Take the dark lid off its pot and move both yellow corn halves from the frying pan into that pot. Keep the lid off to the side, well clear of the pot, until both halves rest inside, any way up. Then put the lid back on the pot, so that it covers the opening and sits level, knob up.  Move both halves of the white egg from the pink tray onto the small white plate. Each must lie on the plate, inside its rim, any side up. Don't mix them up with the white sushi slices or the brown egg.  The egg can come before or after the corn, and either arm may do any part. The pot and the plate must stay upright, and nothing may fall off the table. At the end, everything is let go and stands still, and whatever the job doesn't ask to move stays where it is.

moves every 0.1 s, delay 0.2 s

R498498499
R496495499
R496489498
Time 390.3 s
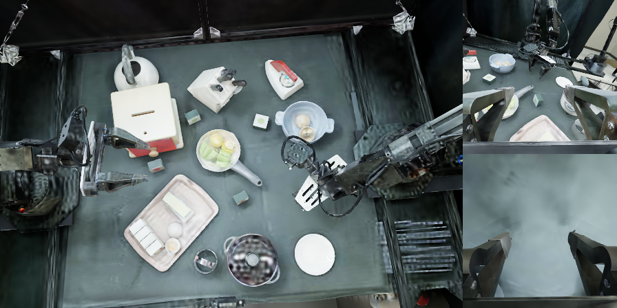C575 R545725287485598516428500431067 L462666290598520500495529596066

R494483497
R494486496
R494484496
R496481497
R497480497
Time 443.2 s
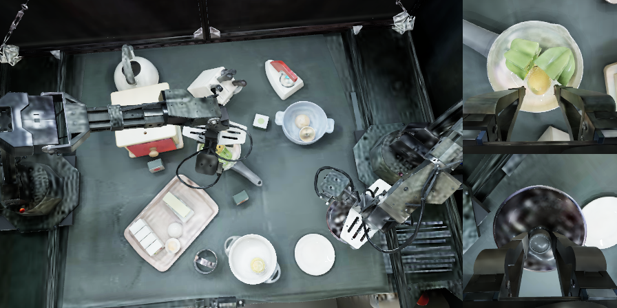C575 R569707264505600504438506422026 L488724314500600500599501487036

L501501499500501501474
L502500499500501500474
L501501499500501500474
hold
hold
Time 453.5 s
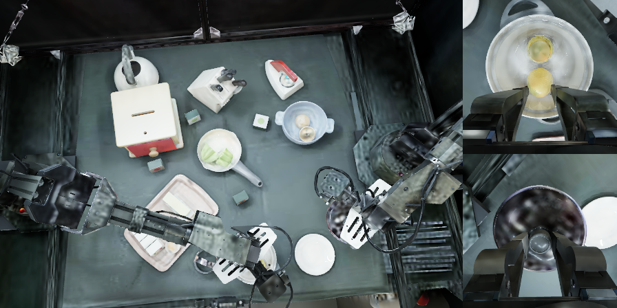C575 R569707264505600504438506422026 L509722243507600497574496567027

hold
hold
L500499500500500500514
L499501499500501500507
L500500499500501500505
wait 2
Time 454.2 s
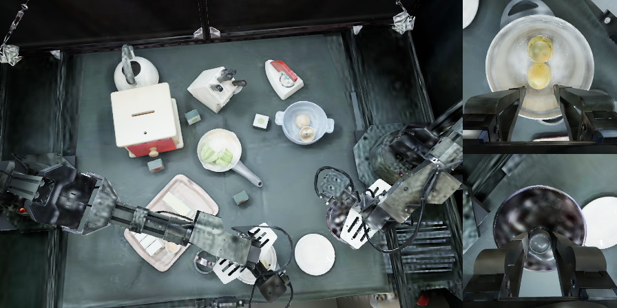C575 R569707264505600504438506422026 L509723243507600497574496567034

hold
L501498499
L503496499
L503490500
L502486499
L499480500
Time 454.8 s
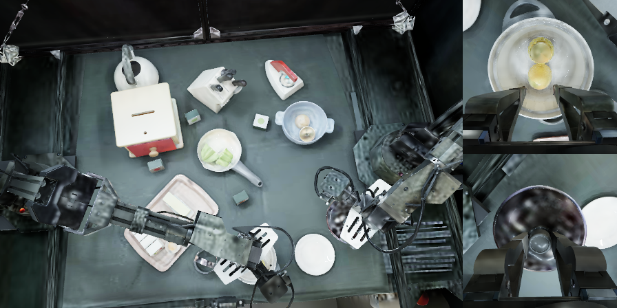C575 R569707264505600504438506422026 L509722243507600497575496567034

L497477500
L493471506
L491461509
L483465515
L476475522
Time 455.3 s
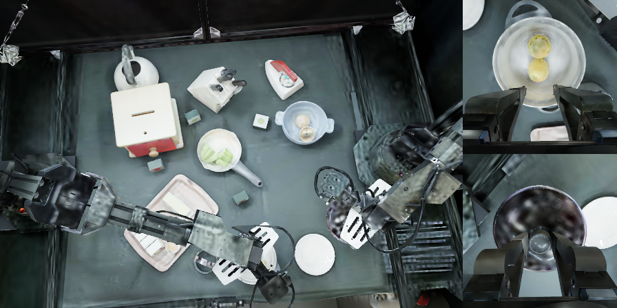C575 R569707264505600504438506422026 L508716244505600498575497566034

L475484525
L478489523
L481492519
L487494512
L489495509
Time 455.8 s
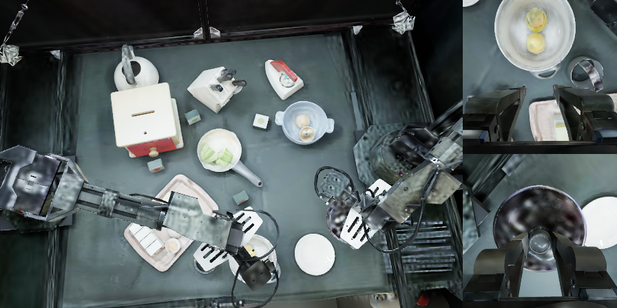C575 R569707264505600504438506422026 L499708251507600498575497566034

L490495509
L489495510
L491495510
L491496509
L491496508
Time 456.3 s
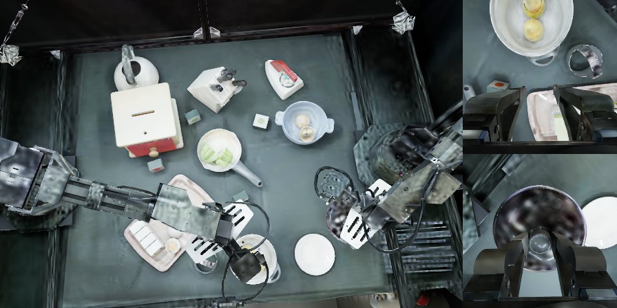C575 R569707264505600504438506422026 L495708254507600498575496566034

L491496507
L493496507
L495496505
L496497503
L497497502
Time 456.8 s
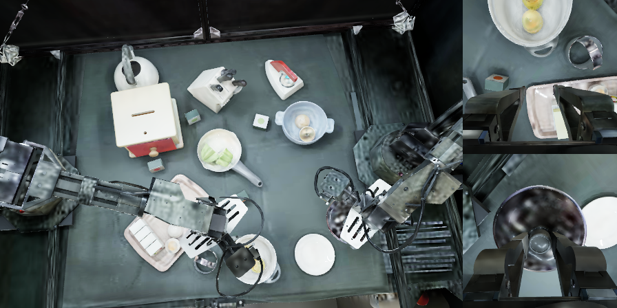C575 R569707264505600504438506422026 L492707257507600498575496566034

L497497503
L498497503
L499499502
hold
hold
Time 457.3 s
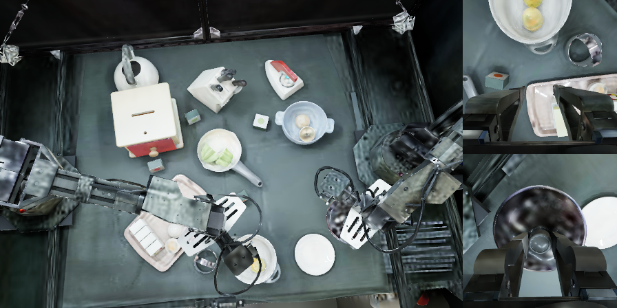C575 R569707264505600504438506422026 L492707257507600497575496566034

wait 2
L496496509500497500500
L484489532500492501500
L467478562501483502500
L446472587501475503500
L424472596501469504500
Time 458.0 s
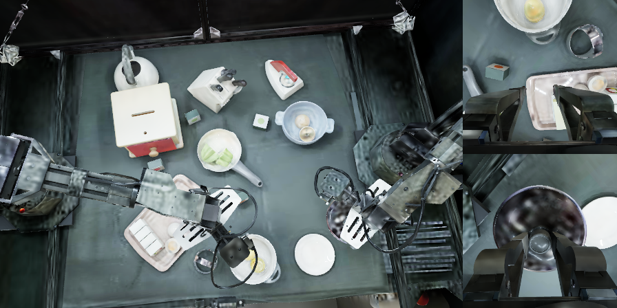C575 R569707264505600504438506422026 L488704263507600498571497570034

L406479589500467506500
L399487572499468506500
L402497551499471506500
L418503531499476506500
L445507516499484505500
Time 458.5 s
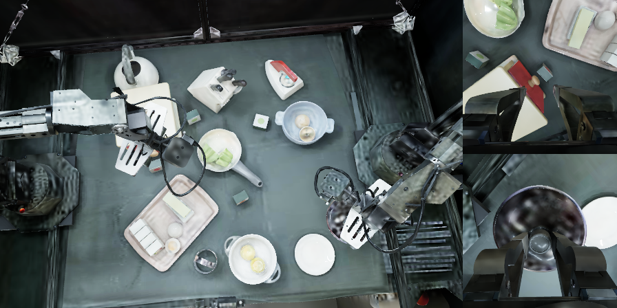C575 R569707264505600504438506422026 L453692301503600500533499594034

L473508505499492504500
L490508501499497504500
L498506500499499503500
L499507500499499503500
L499506500499499503500
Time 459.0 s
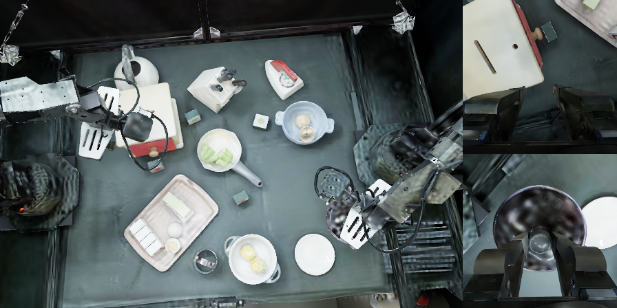C575 R569707264505600504438506422026 L435692307501600500516500599034

L499506500499499503500
L499506500499499503500
L500505500
L500502500
hold
hold
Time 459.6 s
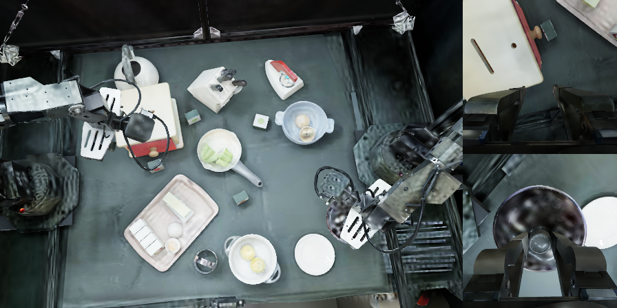C575 R569707264505600504438506422026 L435693307499600499515501599034

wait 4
R497499499
R489495493500501500490
R477491486500503500490
R464487479499505501490
R454485474499506501490
R444485471500507500490
R437487470500508500490
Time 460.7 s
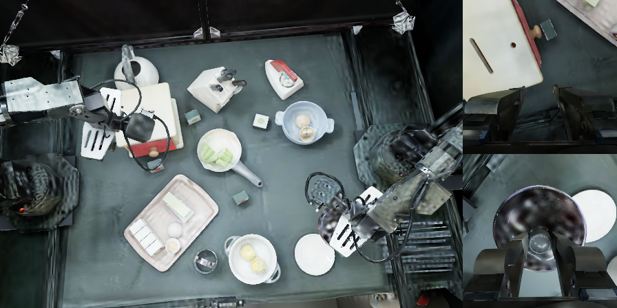C575 R561704258505600504435507424026 L435694307499600499515501599034

R433490472499508501490
R431493476499508501490
R431497480499508501490
R434499484499508501490
R441502488499507501490
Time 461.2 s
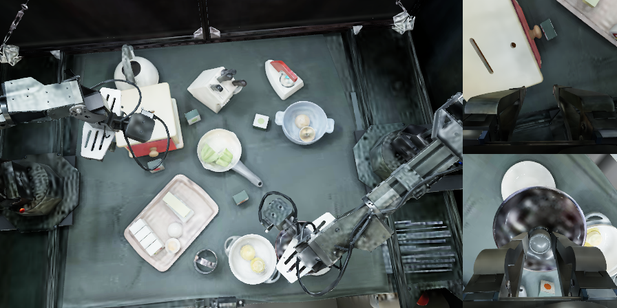C575 R534702246506600504427508432026 L435694307499600499515501599034

R450502492499506502490
R461501495499505502490
R473497497498504502490
R485494499498502502490
R492492500
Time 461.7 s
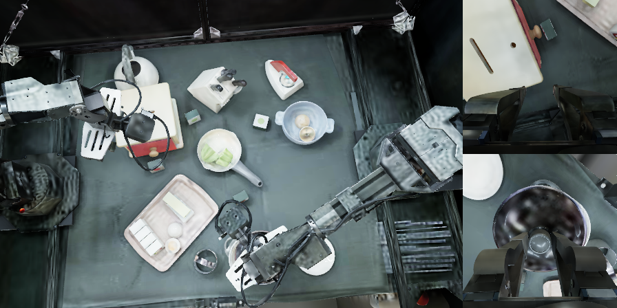C575 R513706242507600504421508439026 L435694307499600499515501599034

R496492499
R496492499
R496492500
R497493500
R498494500
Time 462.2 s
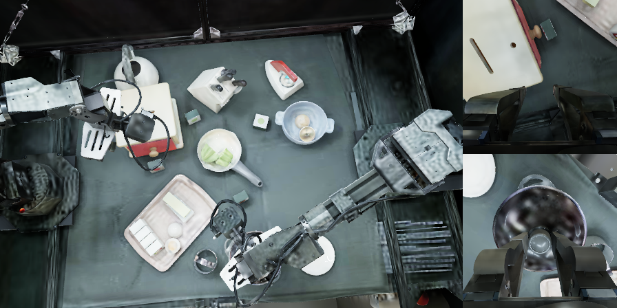C575 R511706242507600503421508440026 L435694307499600499515501599034

R498494500
R500495500
R500495499
R500497500
R500498500
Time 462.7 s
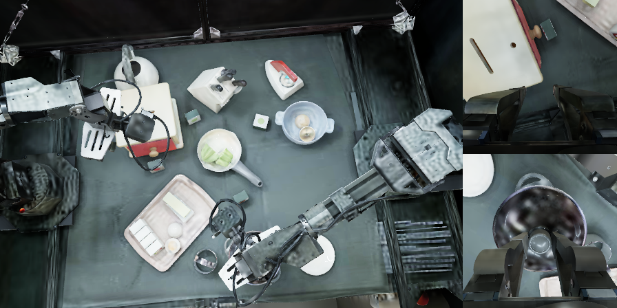C575 R510705242506600503420507440026 L435694307499600499515501599034

hold
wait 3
R502503500
R504505501
R505508501
R505510501
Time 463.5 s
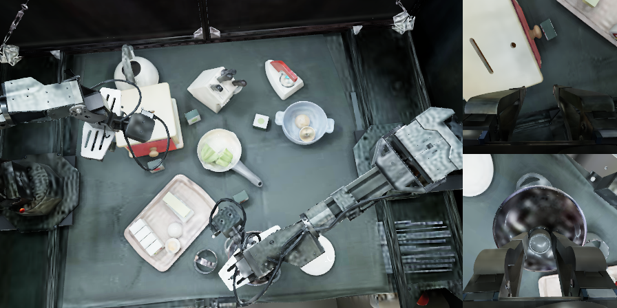C575 R510704242505600502420505440026 L435694307499600499515501599034

R504510501
R504510501
R504509501
R504508500
R503509500
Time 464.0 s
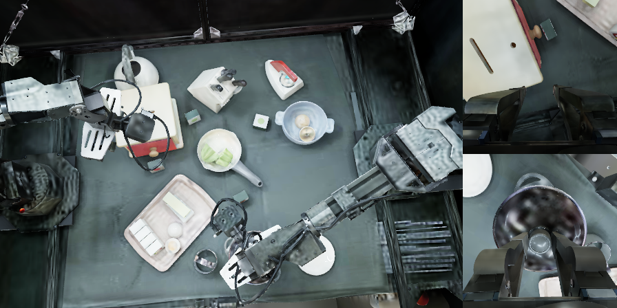C575 R510706242505600502420505440026 L435694307499600499515501599034

R504510500
R504510501
R504511501
R504511502
R504512501
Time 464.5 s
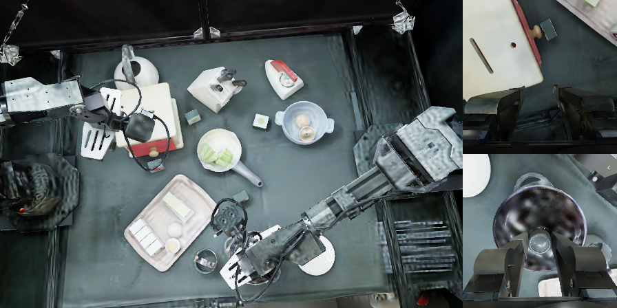C575 R510707242504600501420504440026 L435694307499600499515501599034

R504512501
R503512501
R502512500
R502513499502500498490
R500513499502500498490
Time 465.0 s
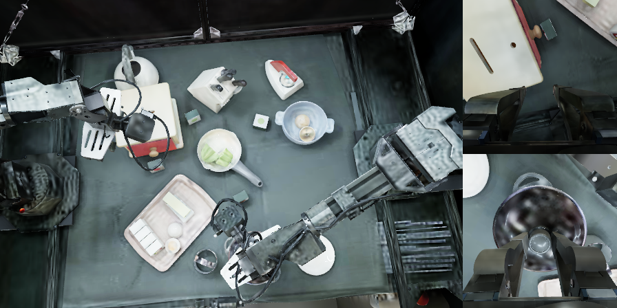C575 R510707242504600501420504440026 L435694307499600499515501599034

R500513498502500497490
R499512497
R500510498
R501510498
R501509499
R501509498
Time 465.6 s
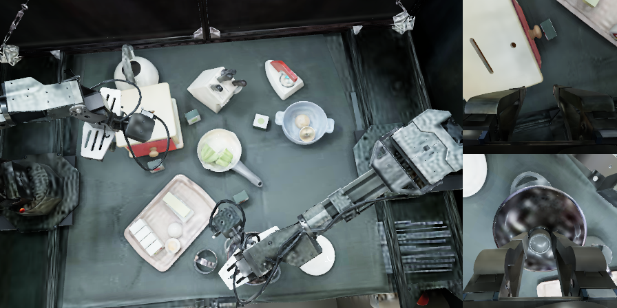C575 R509709242505600502420505440026 L435694307499600499515501599034

R501509499
R502509499
R502507499
R501504499
R501503499
hold
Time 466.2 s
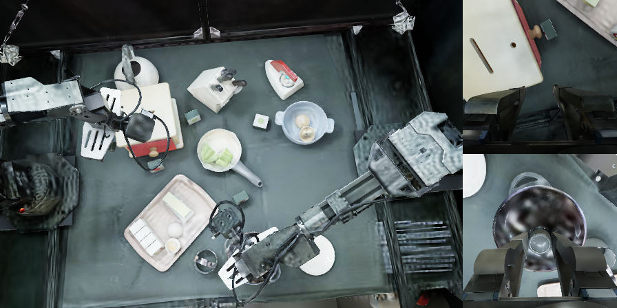C575 R509711242506600502420506440026 L435694307499600499515501599034

hold
hold
R501501499
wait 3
R501500500500500500522
R501500500500499501522
R501500500500500500517
hold
hold
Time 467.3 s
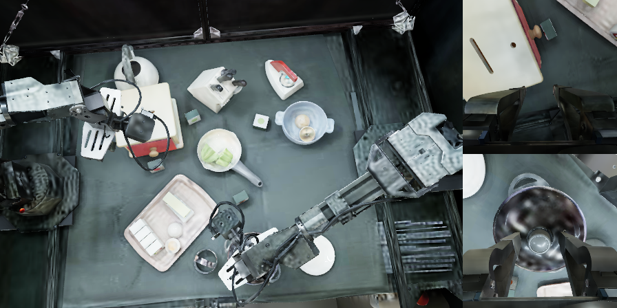C575 R509711241506600502420506440045 L435694307499600499515501599034

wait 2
R498498501
R497496500
R497489500
R497484499
R497486500
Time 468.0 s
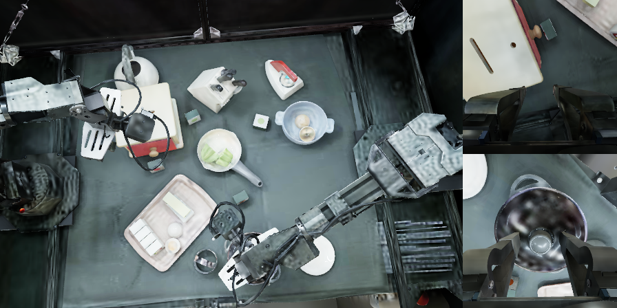C575 R510710241507600503420507440046 L435694307499600499515501599034

R497486500
R498485500
R498478499498500503506
R496473499498500503506
R496473498498500503500
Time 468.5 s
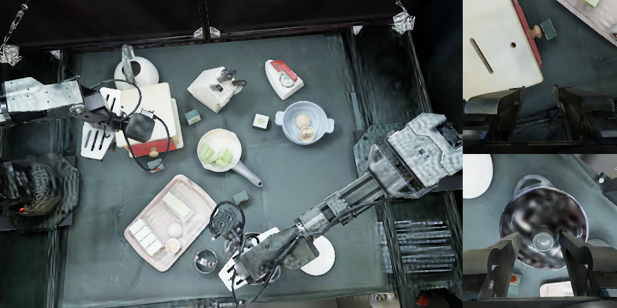C575 R511709242509600504421510440047 L435694307499600499515501599034

R496474499498500503500
R496473499498500503500
R496474498498500503500
R496480498498500503500
R496484499498500503500
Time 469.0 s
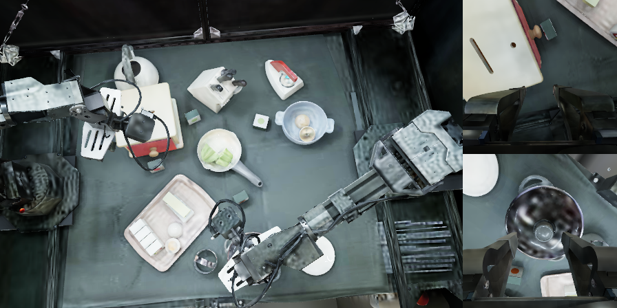C575 R510702242509600504421509440051 L435694307499600499515501599034

R496488499498500503500
R497488498498500503500
R497488498498500503500
R497488499498500503500
R497491499
R498495500
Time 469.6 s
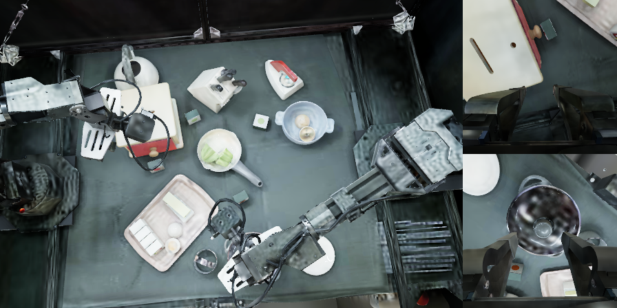C575 R510700242508600504421508440051 L435694307499600499515501599034

R499498499
hold
hold
hold
hold
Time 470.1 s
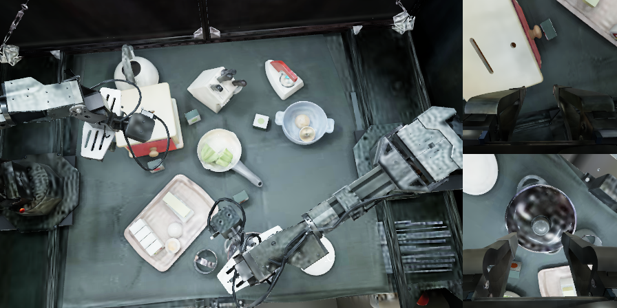C575 R510698241506600503420506440051 L435694307499600499515501599034

R490503502499504500500
R462509508496516502500
R429523521492531502500
R404537540489542503500
R397542556487546503500
R410539560488541503500
R439531545492529501500
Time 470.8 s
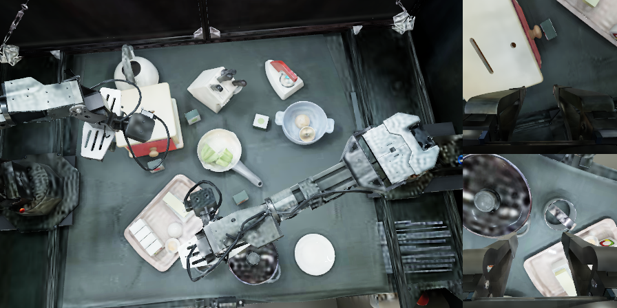C575 R484702249498600491404496473051 L435694307499600499515501599034

R471519522496514500500
R492512502498504499500
R500509495
R502509495
R501509497
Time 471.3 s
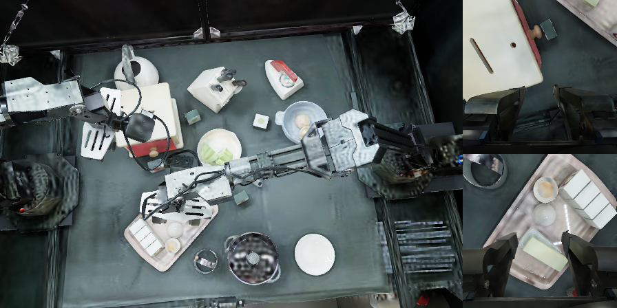C575 R464710265491598484401492507051 L435694307499600499515501599034

R501508497
R501507498
R501503499
R501502500
hold
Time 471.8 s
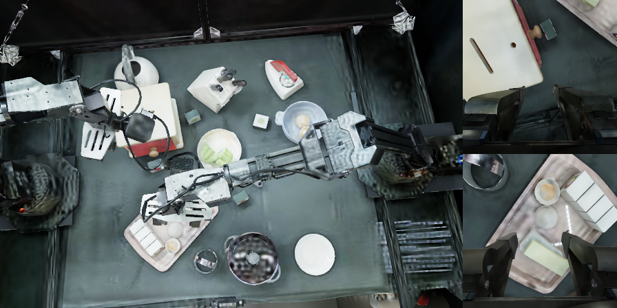C575 R464711264492598483400493507051 L435694307499600499515501599034

hold
R496502497
R491503493
R493502493
R495501494
R495502496
R496504497
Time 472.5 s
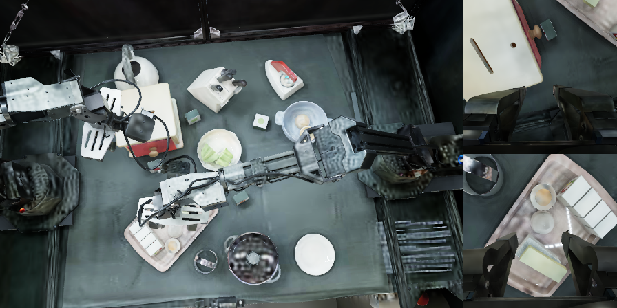C575 R462713262492598483400493507051 L435694307499600499515501599034

R498506499
R499508501
R500511501
R501514500
R502515501
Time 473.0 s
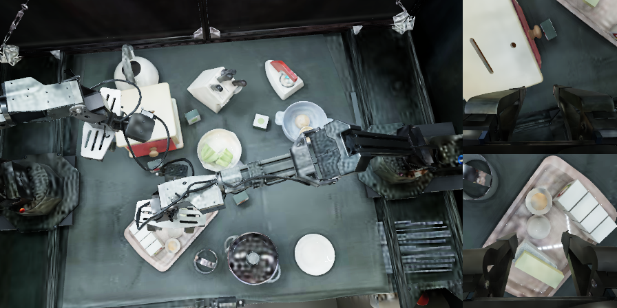C575 R460714261491598483401492507051 L435694307499600499515501599034

R503514502
R503513502
R502511501
R502509500
R502508501
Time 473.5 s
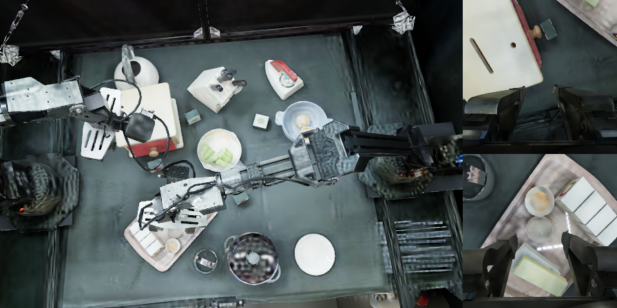C575 R460719261491598483401492508051 L435694307499600499515501599034

R503509501
R504509500
R503509501
R503509500
R502507501
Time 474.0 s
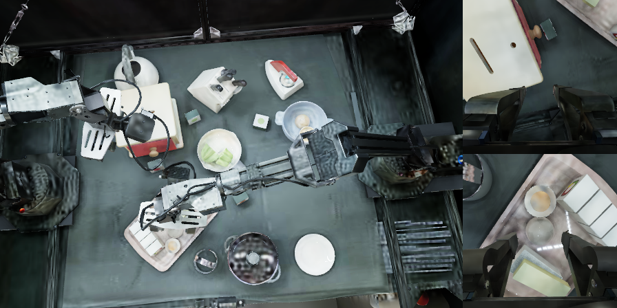C575 R460721261491598483401492508051 L435694307499600499515501599034

R503508500
R503506500
R503507501
R503507500
R502508501
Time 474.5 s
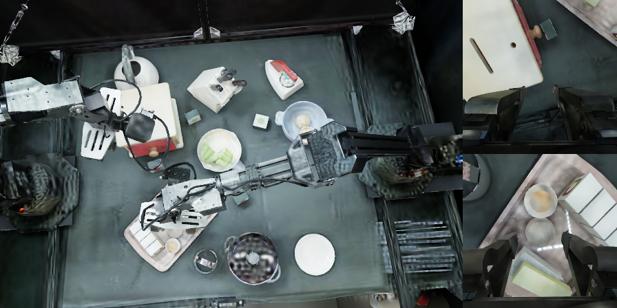C575 R460723262491598483401492508051 L435694307499600499515501599034

R502507501
R502506501
R501505501
R501505500
R500505499
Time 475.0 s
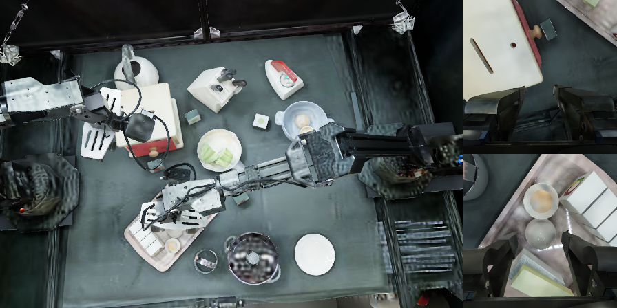C575 R460725262491598483401493508051 L435694307499600499515501599034

R499502500
hold
R499498500
R499498500
R500498500
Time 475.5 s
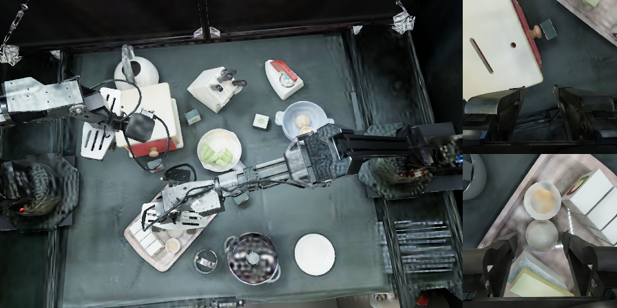C575 R460727262492598483401493508051 L435694307499600499515501599034

hold
hold
R499498500
R500499500500499500460
R500499500500500500460
R500500499500500500463
